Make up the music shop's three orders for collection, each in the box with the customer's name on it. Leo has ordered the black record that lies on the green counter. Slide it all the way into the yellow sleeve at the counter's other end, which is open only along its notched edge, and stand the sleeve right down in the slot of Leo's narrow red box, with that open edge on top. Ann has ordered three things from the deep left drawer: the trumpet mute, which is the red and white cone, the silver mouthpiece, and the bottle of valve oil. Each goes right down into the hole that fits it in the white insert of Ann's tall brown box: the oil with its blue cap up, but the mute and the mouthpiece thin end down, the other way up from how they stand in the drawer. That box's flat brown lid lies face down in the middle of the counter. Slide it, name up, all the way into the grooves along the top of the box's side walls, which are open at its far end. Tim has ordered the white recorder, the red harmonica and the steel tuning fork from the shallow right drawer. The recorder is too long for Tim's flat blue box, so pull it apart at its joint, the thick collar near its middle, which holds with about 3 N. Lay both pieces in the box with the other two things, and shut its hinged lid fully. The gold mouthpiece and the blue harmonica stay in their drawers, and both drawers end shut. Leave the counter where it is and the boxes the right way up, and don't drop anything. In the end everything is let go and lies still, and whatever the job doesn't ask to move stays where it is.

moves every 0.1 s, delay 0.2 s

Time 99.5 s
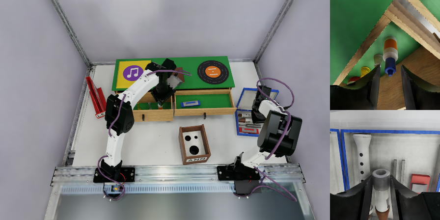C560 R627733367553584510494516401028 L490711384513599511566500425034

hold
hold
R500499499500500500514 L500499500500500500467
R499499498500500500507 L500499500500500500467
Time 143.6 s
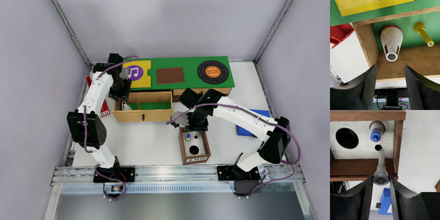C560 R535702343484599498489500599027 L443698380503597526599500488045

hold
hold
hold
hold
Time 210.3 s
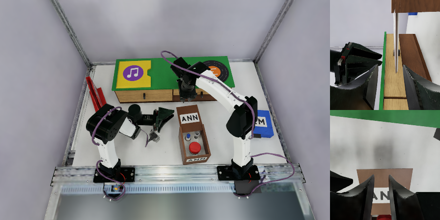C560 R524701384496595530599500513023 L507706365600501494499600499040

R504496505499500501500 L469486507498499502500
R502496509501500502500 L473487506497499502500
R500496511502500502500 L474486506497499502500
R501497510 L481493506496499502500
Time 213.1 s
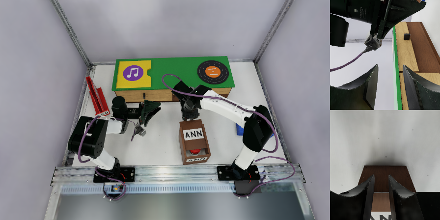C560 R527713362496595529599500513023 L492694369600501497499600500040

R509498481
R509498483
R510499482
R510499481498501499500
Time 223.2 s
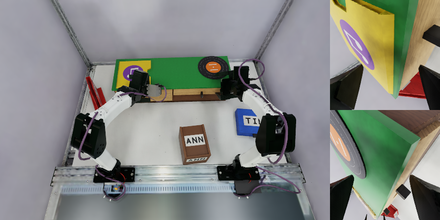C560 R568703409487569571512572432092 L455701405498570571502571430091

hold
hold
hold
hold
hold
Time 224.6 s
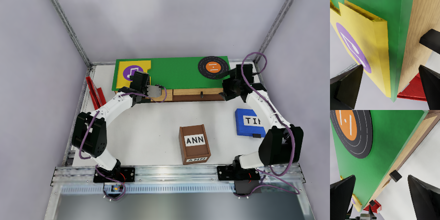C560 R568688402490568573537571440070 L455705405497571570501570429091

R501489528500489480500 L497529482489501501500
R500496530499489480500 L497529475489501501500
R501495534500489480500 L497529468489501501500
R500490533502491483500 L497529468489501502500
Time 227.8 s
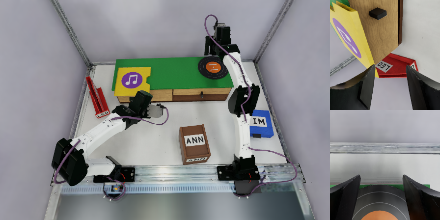C560 R566690464498553584600500503069 L459701374500569573495572431040

R501506500 L520472528540493493500
R501505499 L522468532541494492500
R501504498 L519466532540494492500
R501502498 L516463530538495492500
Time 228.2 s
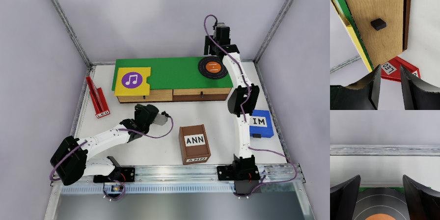C560 R566690465498553585600500502069 L464706377499550587494587450031

R501501498 L512459527535495492500
R501501498 L508457520529496491500
R501501498 L506458516525496491500
R501501498 L503461514523496492500
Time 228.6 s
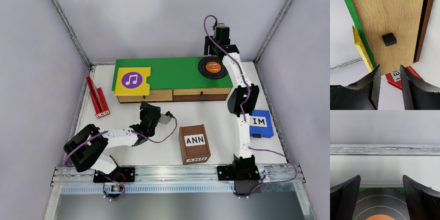C560 R566691465498553585600500502069 L469707383499530595493595470031

R501501498 L503468513522496493500
R501501498 L502474512520496495500
L501474511520496495500
L499470510519495494500
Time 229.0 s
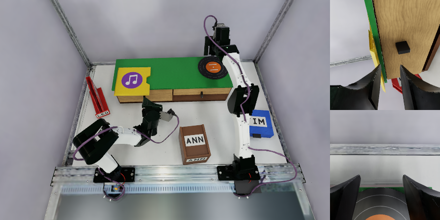C560 R566691465498554584600500502069 L471705386501518598495598482031

R501496499 L497470507516495494500
R500495500 L494470505513495494500
R500495500 L493471504511495494500
R500496500 L493475503509496495500
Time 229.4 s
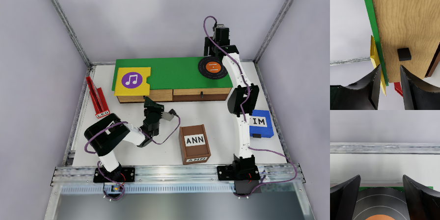C560 R566692465498554584600499503069 L473703388501510600495599490031

R500496500 L494477503508496495500
R500495500 L495480502507496495500
R500496500 L497482502506497495500
R500496500 L498485502505498496500
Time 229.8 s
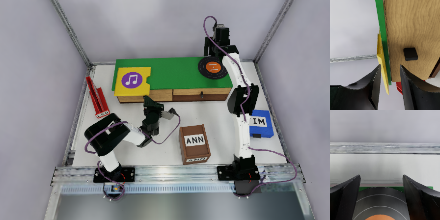C560 R566692465498554584600499503069 L472701388500506600496600494031

R500495500 L500488503504499496500
R500495501 L501491503503500497500
R500495501 L502494502
R500495501 L502497501
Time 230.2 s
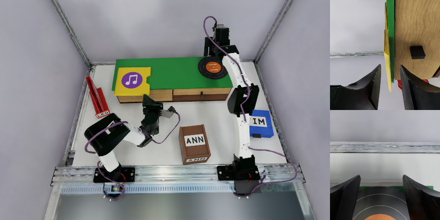C560 R566692465498555584600499503069 L471698389497502600499600498031

R500497500 L502499501
L502500501
L502500500
hold
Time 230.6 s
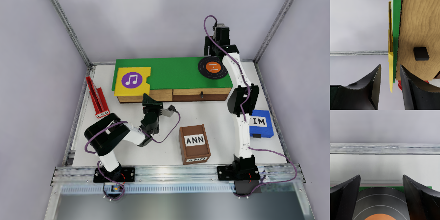C560 R566691465498554584600500503069 L471697389497501600500600499031

hold
hold
L501502500
L501502500
L500502500
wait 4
R500507500 L498502506
R500514500 L495502512
R500526497496500500500 L495502517
R500532495494500499500 L499501520
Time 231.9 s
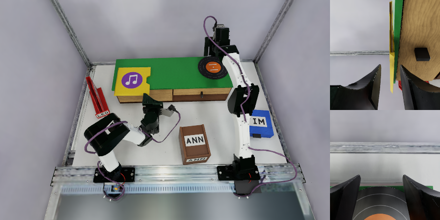C560 R567694464498556583600499503069 L470697390497501600500600499031

R500528495493500499500 L504503517
R501527494493500499500 L506506511498503502500
R501526493492500499500 L506510506497502502500
R501526483492500499500 L505510503498502502500
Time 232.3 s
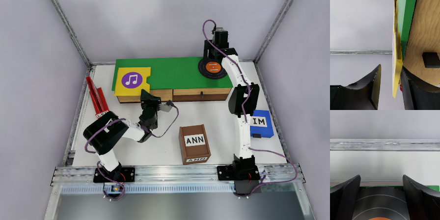C560 R567697464498556583600500502069 L469695394496500600501600500031

R501526473491500499500 L504508503
R501527464491500499500 L504508502
R501528458489500498500 L503507502
R500534456487500498500 L503505502
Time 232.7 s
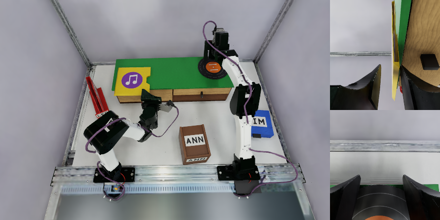C560 R567695461498553585600500502069 L469696395497501600500600499031

R498535460488499498500 L501501501
R497535462488499498500 L501498501
R496536461488499497500 L500497501
R495536459488499497500 L500497500
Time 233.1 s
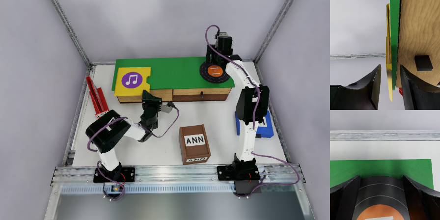C560 R568695451498554584600501502069 L470698395498502600498600498031

R495537458487499497500 L499498500
R495537467487500497500
R496537478487500498500
R497537486488500498500
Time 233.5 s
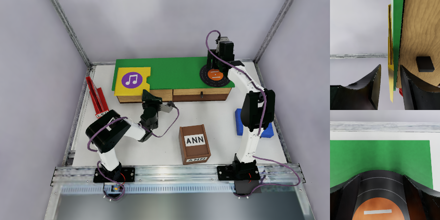C560 R568694442497554584600500503069 L470697395498501600499600499031

R497537487488500498500
R497522492490500498500
R497509496492500498500
R497499499494500499500
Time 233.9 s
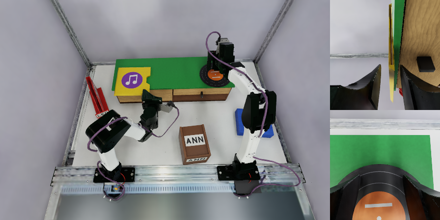C560 R568694441498554584600500503069 L470697395498501600499600499031

R497498500495500499500
R497491506499501499500
R496486510501501500500
R496482513503501500500
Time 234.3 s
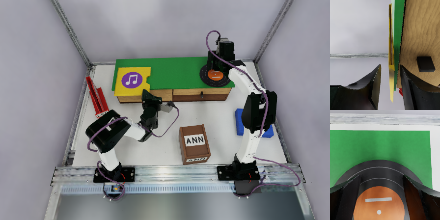C560 R568694439498558581600499503069 L470697395498501600499600499031

R496483514503501500500
R497488512
R498493511502501500500
R498495510
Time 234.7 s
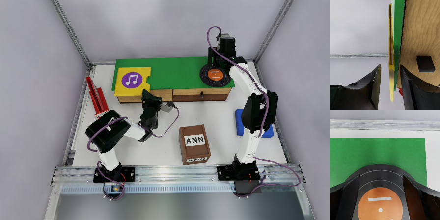C560 R568687441498556583600500503069 L470697395498501600499600499031

R498494511
R498491511
R498491512503501500500
R498495510
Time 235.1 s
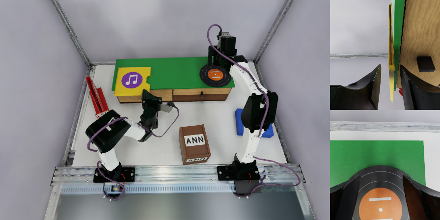C560 R568685441498555583600500503069 L470697395498501600499600499031

R498500509
R498500509
R498500509
R498500509
R498498507
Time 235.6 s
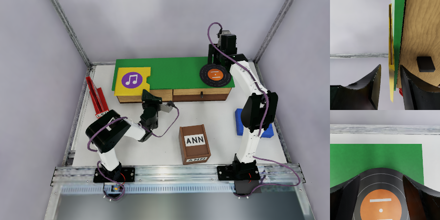C560 R568685442498555584600500503069 L470697395498501600499600499031

R498497504
R499495502
R500496502
R500496502
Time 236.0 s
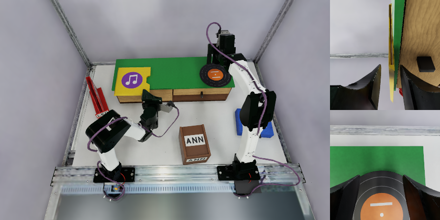C560 R567685443498555584600499502069 L470697395498501600499600499031

R500497501
R500497501
hold
hold
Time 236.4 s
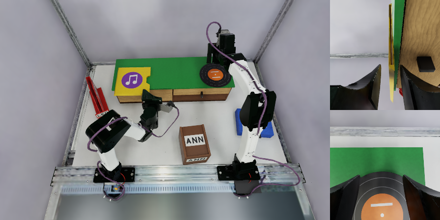C560 R567684444498554584600499502069 L470697395498501600499600499031

hold
R500499491498505507500
R500497482496509514500
R500495472495513520523
R502492462493515523523
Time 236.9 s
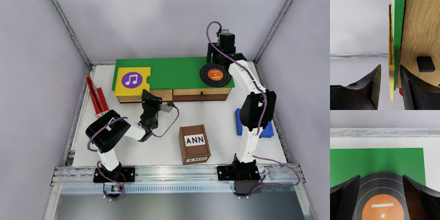C560 R567684444498554584600504499069 L470697395498501600499600499031

R504490454493517525517
R505488452493517526500
R505494450492517526500
R505501450491517526500
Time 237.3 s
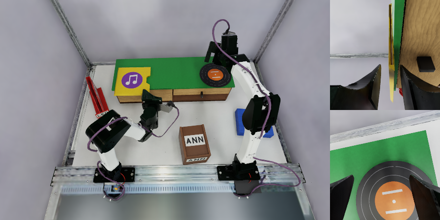C560 R566681435498556583596525485091 L470697395498501600499600499031

R506507451490517527500
R508511451489517527500
R508512453490517527500
R507512453491517527500
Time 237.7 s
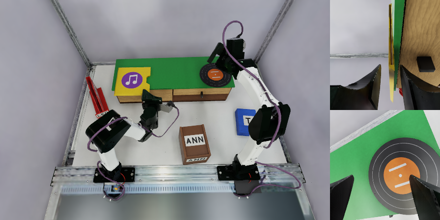C560 R566679423497559581583546469091 L470697395498501600499600499031

R506516454491517528500
R506519456491516528500
R506524460491516528500
R505527464492516528500
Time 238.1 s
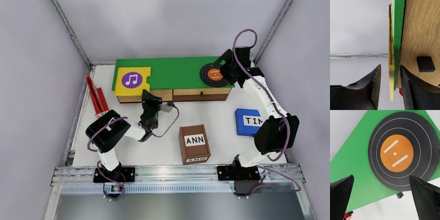C560 R568681412495562578564562454091 L470697395498501600499600499031

R504529470493516528500
R503529474495516528500
R504531481495515525500
R503531485496513522500
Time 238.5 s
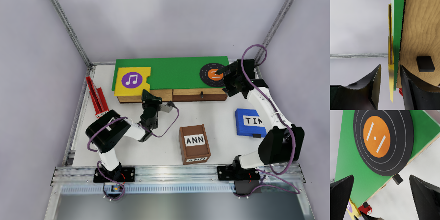C560 R569689402492567574539571441091 L470697395498501600499600499031

R503529489496511518500
R502520491497507512500
R503515496498505509500
R503512500498503506500
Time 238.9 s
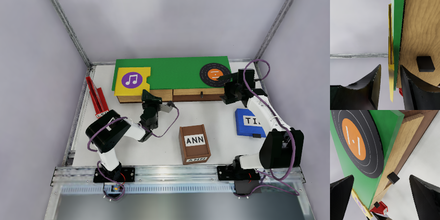C560 R570699399490569572519572433091 L470697395498501600499600499031

R504516500497502505500
R504520498495502504500
R503522499494501503500
R503521499494501502500
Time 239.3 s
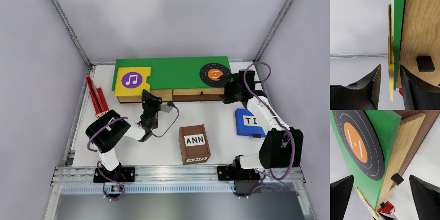C560 R570698401489567574514575435091 L470697395498501600499600499031

R503519501494500502500
R503516502495500502500
R503513502496500502500
R503507501
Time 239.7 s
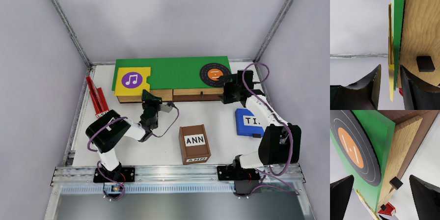C560 R570702402489569571513572432091 L470697395498501600499600499031

R503503500
R503502499
R503502499
R503502499
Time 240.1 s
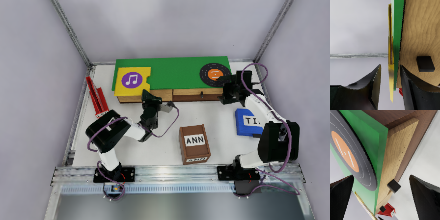C560 R570703403489570571512572431091 L470697395498501600499600499031

R503502499
R501502499
R500502499
R500502498
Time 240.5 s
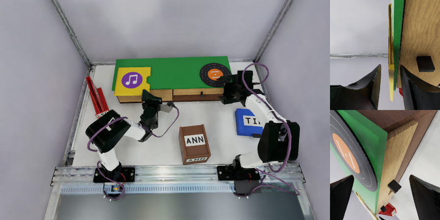C560 R571703403488570571511572431091 L470697395498501600499600499031

R500502498
R500502498
R500502498
R500502498
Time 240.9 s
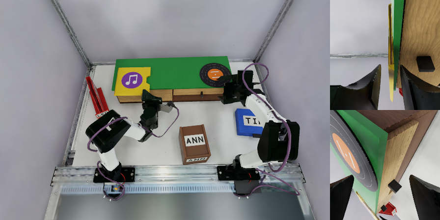C560 R570703403487570570511572431091 L470697395498501600499600499031

R500502498
R500502499
hold
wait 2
R500508499
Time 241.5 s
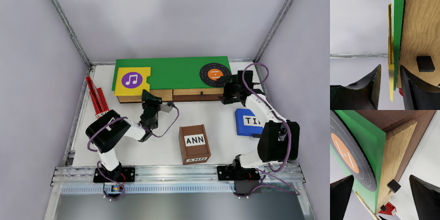C560 R570704403487570570511571431091 L470697395498501600499600499031

R500516499
R500524494497499499500
R501531488493499498500
R501535482490499498500
R501536479487499498500
R502535479488499497500
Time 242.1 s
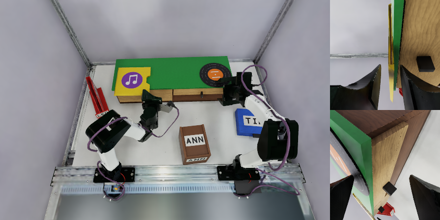C560 R570707402487572569511570429092 L470697395498501600499600499031

R502535479488499498500
R501535472487499498500
R501536466487499498500
R501536459486499497500
R501537453485498497500
R501536451485498497500
R501537450484498497500
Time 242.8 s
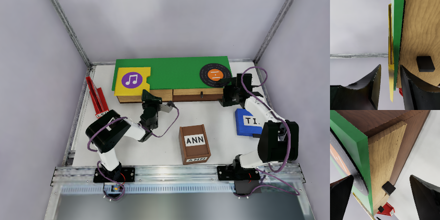C560 R570707400487571570511571430092 L470697395498501600499600499031

R501537456484498498500
R501537462484499498500
R501536467484499498500
R501537469484499498500
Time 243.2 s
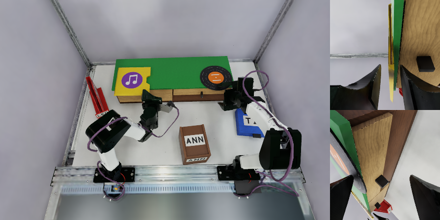C560 R571707395487571570511571430092 L470697395498501600499600499031

R501514477489499498500
R500492485494499499500
R500474484498500499500
R500458486503500499500
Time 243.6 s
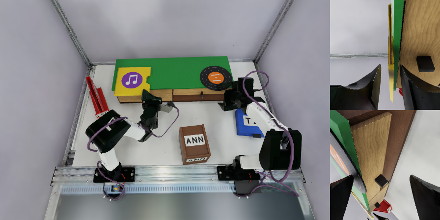C560 R571707394487572569511570429092 L470697395498501600499600499031

R501461480509500500460
R501466478514500500460
R501480477513500500460
R502496486516500502476
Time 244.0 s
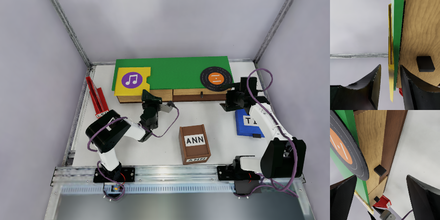C560 R571698387487570570511571431054 L470697395498501600499600499031

R503500501521500503481
R503499512528500503491
R502489519533499504500
R501478524538499504500
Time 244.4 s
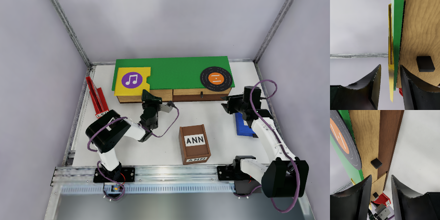C560 R572704381487564576510577437031 L470697395498501600499600499031

R501471525541499504500
R501467524542499504500
R501467522542499505500
R501464519535499504500
